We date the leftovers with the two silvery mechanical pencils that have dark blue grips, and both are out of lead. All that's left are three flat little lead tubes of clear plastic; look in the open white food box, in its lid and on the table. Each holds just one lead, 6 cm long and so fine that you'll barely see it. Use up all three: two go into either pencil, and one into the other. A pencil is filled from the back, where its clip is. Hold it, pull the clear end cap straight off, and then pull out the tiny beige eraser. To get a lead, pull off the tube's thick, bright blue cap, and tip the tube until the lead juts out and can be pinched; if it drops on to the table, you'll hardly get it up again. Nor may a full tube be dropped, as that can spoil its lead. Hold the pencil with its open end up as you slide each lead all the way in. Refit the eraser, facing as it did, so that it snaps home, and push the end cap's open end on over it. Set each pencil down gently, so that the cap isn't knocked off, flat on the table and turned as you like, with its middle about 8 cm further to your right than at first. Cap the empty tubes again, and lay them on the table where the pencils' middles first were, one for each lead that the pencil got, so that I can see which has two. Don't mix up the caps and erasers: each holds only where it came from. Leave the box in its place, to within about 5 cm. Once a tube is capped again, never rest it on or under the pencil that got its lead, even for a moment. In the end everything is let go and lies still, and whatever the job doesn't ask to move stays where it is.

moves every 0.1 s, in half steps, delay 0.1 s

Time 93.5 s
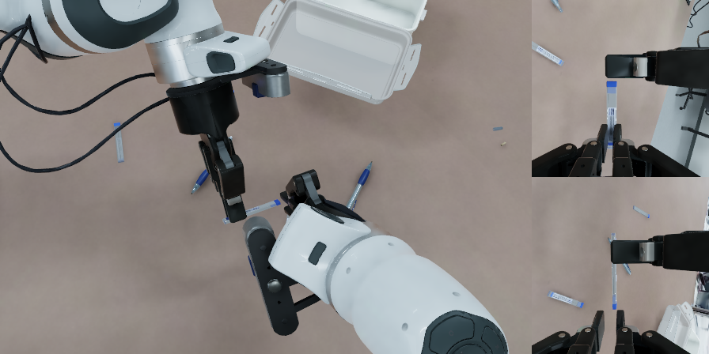C565 R514660314471571564474430566017e595566194 L497658307524571434529430435010e388554299

R509488505
R509488505
R509488505
R509490505
R510492502 L503502503
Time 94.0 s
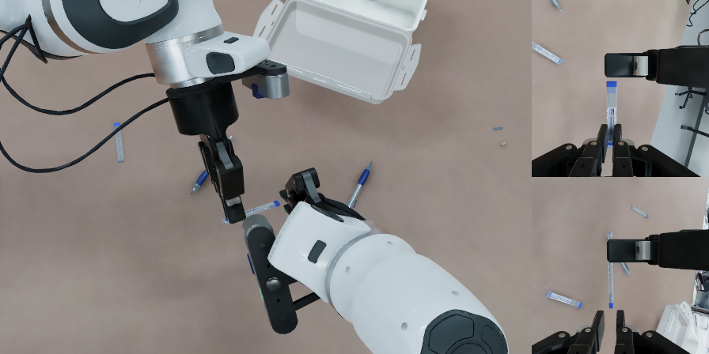C565 R514659314470571564475429566017e595566194 L497658307524571434529430435010e388554299

R510498499 L503502503
R510502499 L503502503
R510504499 L503502503
R507502499 L504500502
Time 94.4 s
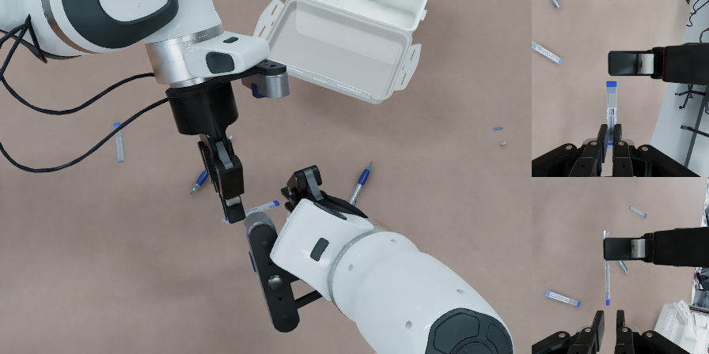C565 R515659314470571564475429566017e596566194 L497658307524571434529430435010e388554299

L504500502
L504500502
hold
hold
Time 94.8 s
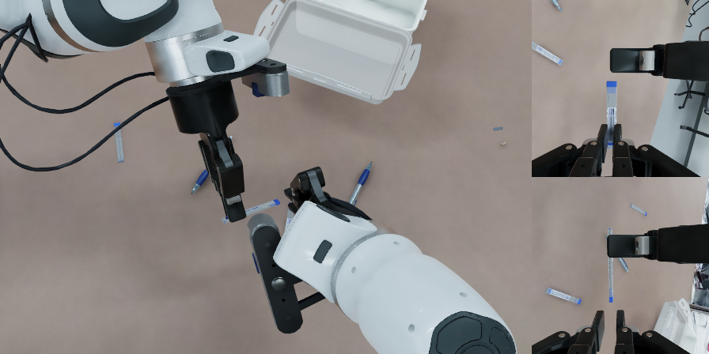C565 R516659314471570565475429566017e596567193 L497658307524571433529429436010e388554300

hold
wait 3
R492502499
R486502496
R481502495
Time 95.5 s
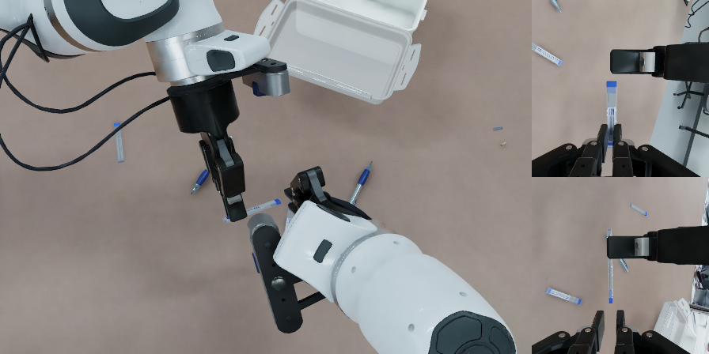C565 R516659314471570565475429566017e596567193 L497658308525570433529429436010e388555300

R475502495
R476500497
R479498497
R484500500
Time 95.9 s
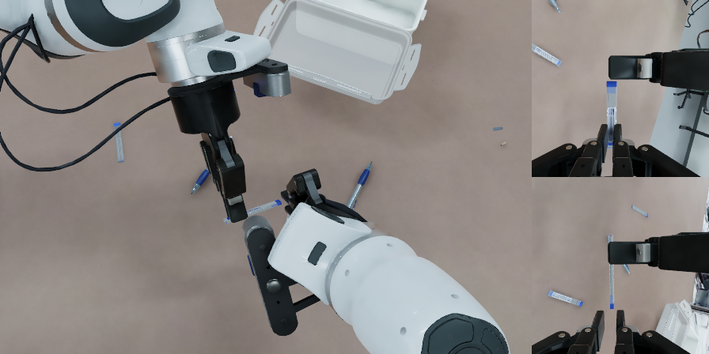C565 R515659313471571564475430566017e596567193 L498658307525570433529429436010e388555300

R487500500e494500505
R487500500
R487500500
R488500502
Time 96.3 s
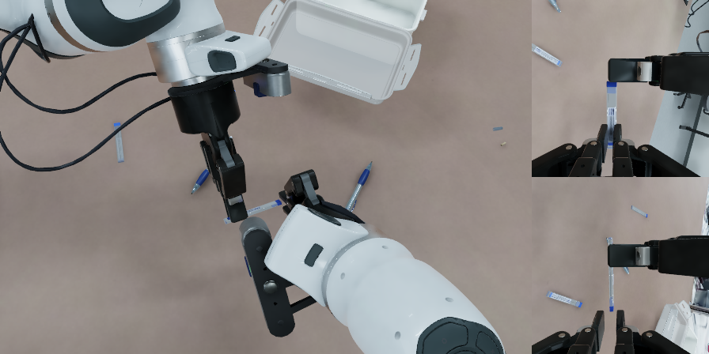C565 R514659313471571565475429566017e596568192 L498658307525570433529429436010e388555300

R490500501
R493502504
R495502504
R497504503
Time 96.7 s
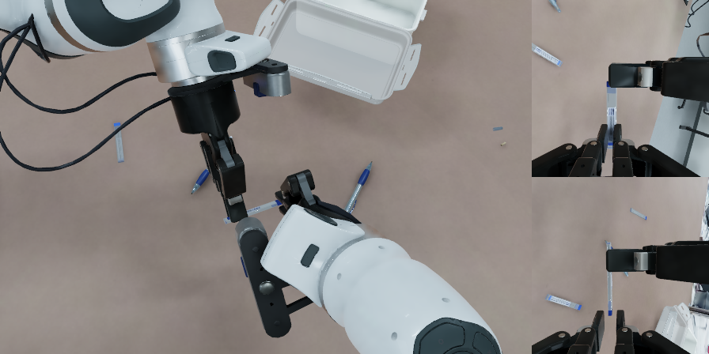C565 R513659313471571565475429566017e596568193 L498658307525570433529429436010e388555300

hold
hold
hold
hold
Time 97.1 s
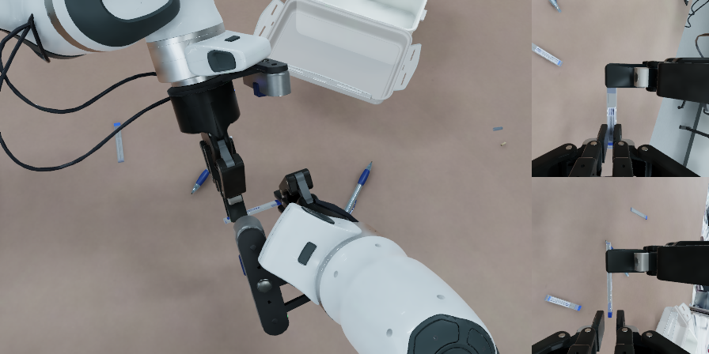C565 R512659314471571565475429566017e595568193 L498658307525570433529429436010e388555300

hold
R503498497
R505498496497500500500
R505498496
R505498496
R505498496
R505498496
R506498498
R505500496
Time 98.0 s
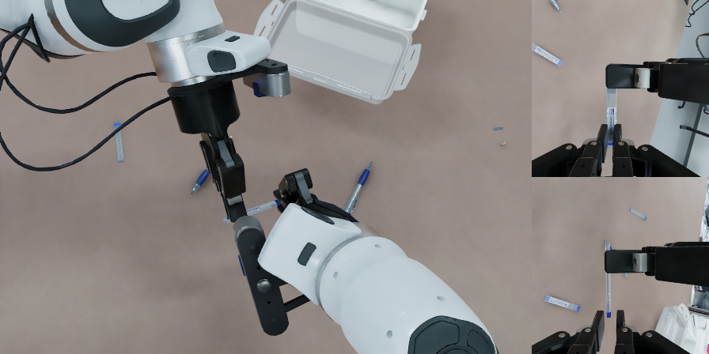C565 R512659314471570565475429566017e595568193 L497658307524570433529429436010e388555300

R505502496
R505502493
R503502495
R505502496
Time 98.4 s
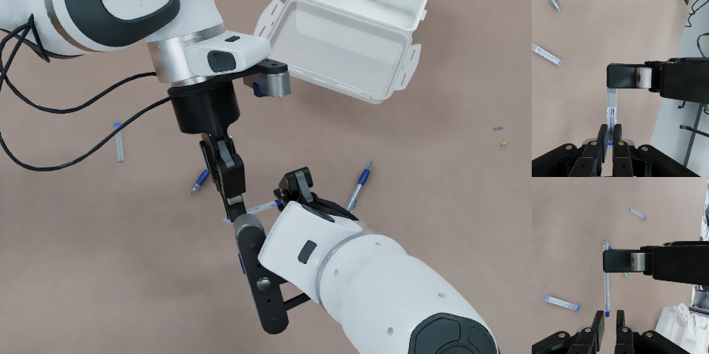C565 R512659314471571565475429566017e595568193 L497658307524570433529429436010e388555300

R504502499
R504504499
hold
hold
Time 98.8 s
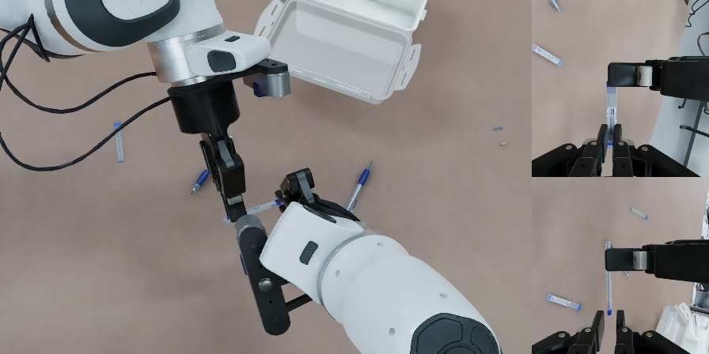C565 R513659313471571564475430567017e596568193 L497658307524570433529429436010e388555300

hold
hold
R498498501
hold
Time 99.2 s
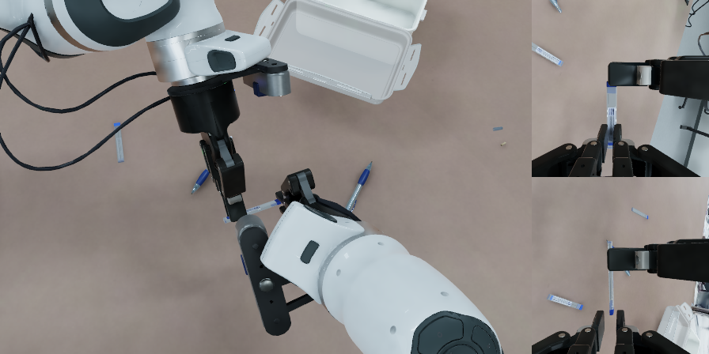C565 R513659313471572564475430567017e596567193 L497658308524571433529429435010e388555300

R497498503
R497498503
R497498503
R497498503
R497498503
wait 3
R498500501502500499486
R498500501500500500486
R498500501500502500486
